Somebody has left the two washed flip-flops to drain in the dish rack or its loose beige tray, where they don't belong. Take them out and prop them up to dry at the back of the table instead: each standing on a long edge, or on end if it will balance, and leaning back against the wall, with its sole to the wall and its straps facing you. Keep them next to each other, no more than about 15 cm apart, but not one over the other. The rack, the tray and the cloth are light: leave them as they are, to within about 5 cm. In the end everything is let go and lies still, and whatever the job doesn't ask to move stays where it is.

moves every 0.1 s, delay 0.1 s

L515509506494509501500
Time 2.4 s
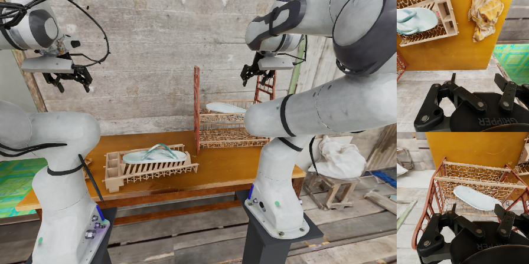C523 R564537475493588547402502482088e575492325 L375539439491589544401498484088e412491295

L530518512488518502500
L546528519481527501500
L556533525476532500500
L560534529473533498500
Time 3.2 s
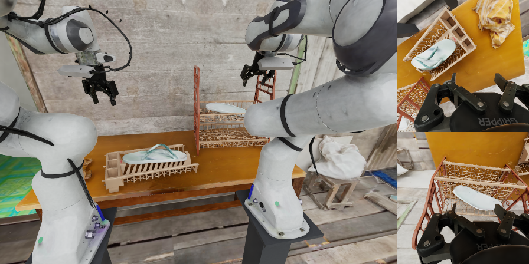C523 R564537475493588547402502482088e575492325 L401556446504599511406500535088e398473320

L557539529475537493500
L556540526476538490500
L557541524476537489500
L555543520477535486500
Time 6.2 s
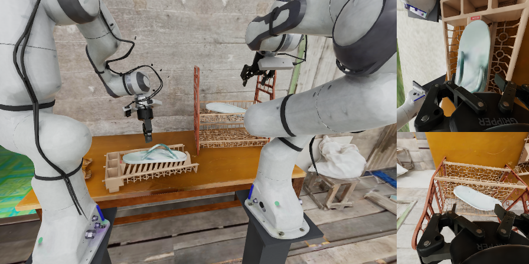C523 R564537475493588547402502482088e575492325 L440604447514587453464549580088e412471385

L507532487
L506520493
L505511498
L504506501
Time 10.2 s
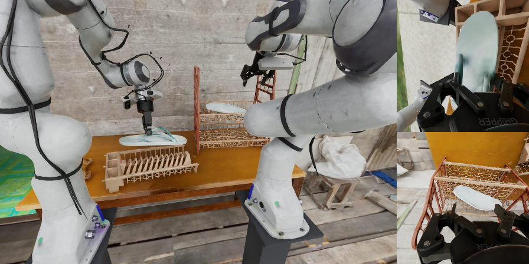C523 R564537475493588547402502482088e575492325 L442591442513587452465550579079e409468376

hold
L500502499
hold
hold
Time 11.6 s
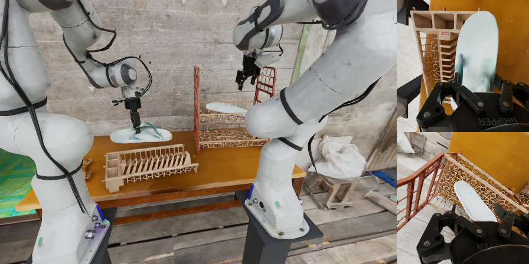C523 R560543490505595530424523439088e576473352 L420594464505599487456514589079e405466371

R505523538476464477500 L445506550531502507490
R507525534475465479500 L445506550530504507490
R512537528478471482500 L444506551528505508490
R516548524482476485500 L442509554527506509490
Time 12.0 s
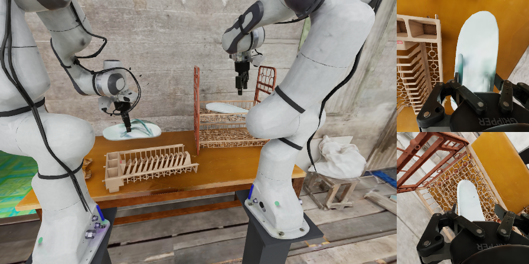C523 R560552500518598511457518412088e571465377 L403595480498598520456481588078e403466371

R518550517488485489500 L442512558525505510490
R518546510493491493500 L442516561523504510490
R513527508497495496500 L443520563520505508490
R509511504500496498500 L444521568518506507490
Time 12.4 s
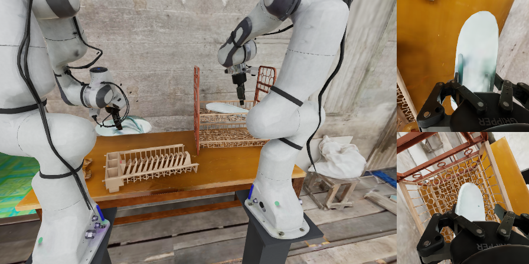C523 R563567505526597501471508405088e567465392 L386595494491588546462454580078e400469380

R506500502501497498500 L444524573516509504490
R505496501502497498500 L445526577515512501490
R505495501502497498500 L452535578512511499490
R504495501502497499500 L459542579511509497490
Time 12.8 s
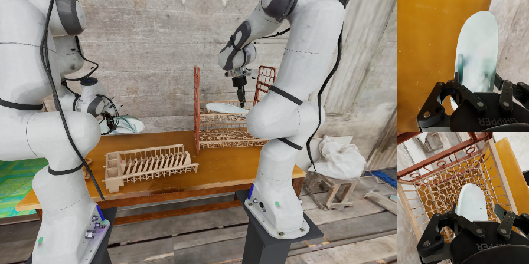C523 R564570506527596500472508404088e566465395 L371600510492580560471441575078e391478396

R503496499 L474547574508506496490
R502497498 L489550568505505497490
R501498497 L497542556504503498490
R500500497 L499533545503502499490
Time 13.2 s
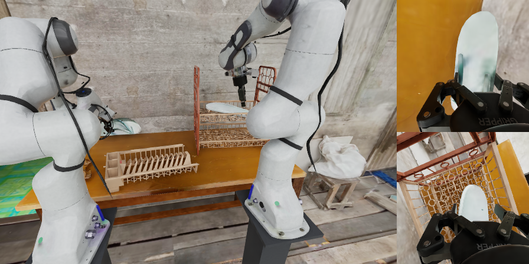C523 R565569506527596502474509404088e567465394 L361611527497576565473437573078e375492409

R499501498 L498524534
L497518528
L498513520
L498511515
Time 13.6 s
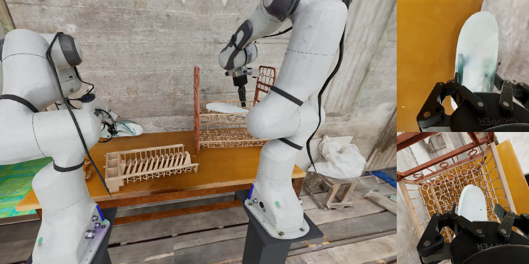C523 R565569506527596502475509404088e567465393 L361617535499575566472436572078e373501415

L499509511
L500509509
L500509508
L500509508
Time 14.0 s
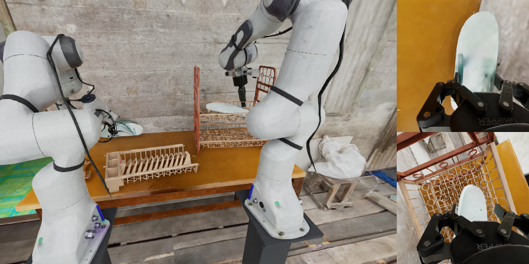C523 R565569506527596502475509404088e567465393 L361617536498575566473436572078e373502416

L500508507
L500506506
L500504504
hold
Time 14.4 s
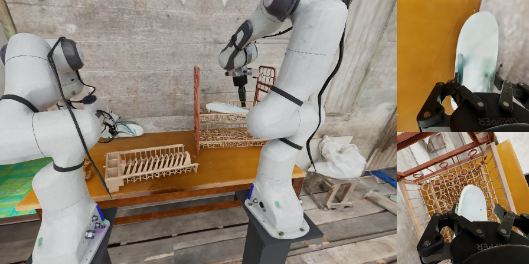C523 R565569506527596502475509404088e567465393 L361620538499575566474436572078e372504417

hold
L500497499
L500498498
L500498498
L500498498
L500498498
L500498498
L500498498
L500498498
L500498498
L500498498
L500498498
L500498498
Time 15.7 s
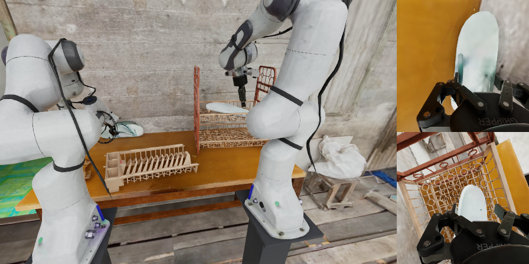C523 R565569506527596503475510404088e567465393 L361620539499575566474436572078e372505418

L500498498
L500498498
L500499498
hold
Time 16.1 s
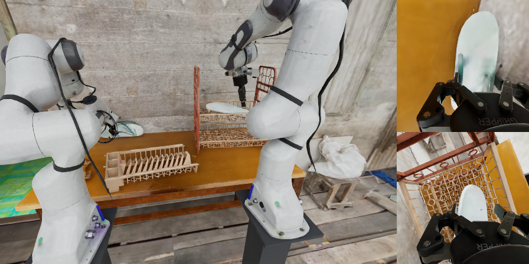C523 R565569506527596503475510404088e567465393 L361619539499575567474436572078e372504417

L500502498
L500502498
L500502499
hold
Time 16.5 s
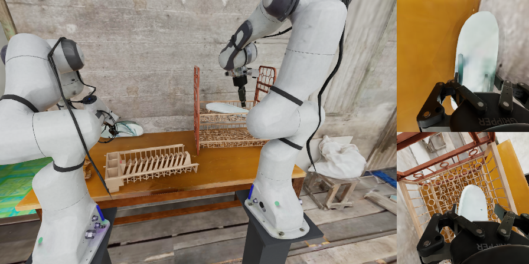C523 R565569506527596502475509404088e567465393 L361619538499575566474436572078e372504417

hold
hold
R511514498 L499501500500500500514
R522529496 L499501500500500500511
R526539496 L500501500500501500511
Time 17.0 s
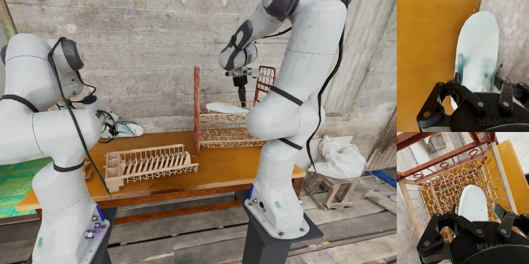C523 R566570506527596502474510404088e567465394 L361619538499575566473436572081e372504417

R527543494500500499500 L500501500500501500506
R519536495
R511527496
R503520498 L501488489
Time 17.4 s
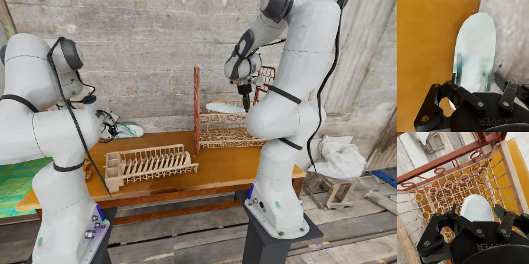C523 R573581506527596501473509404088e567466398 L361619538499575566474436572089e372504417

R498516499 L502475477
R494513500 L502459463
R491511500 L502447451500500501500
R492508499 L502448449499490501500
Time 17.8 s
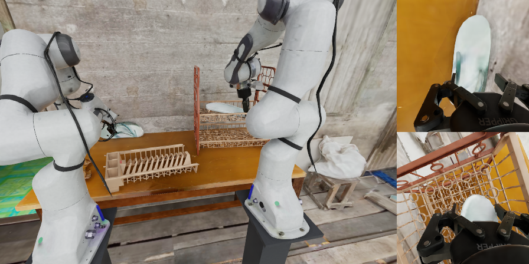C523 R573585506527596502474509404088e566466401 L361613534499574567473435571089e373499413

R492507499 L503453450499480501500
R493508498 L505464460499474500500
R493508498 L512469471500473499500
R494508498 L514478483501482498500
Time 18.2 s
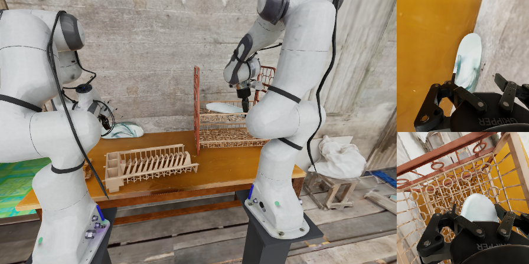C523 R572585507527596502474509404088e566466401 L358602522486575565462436566089e385485406

R494508498 L509487491501490499500
R494508498 L498495496500495499500
R495508497 L490498498500496500500
R495508497 L492497500500497500500
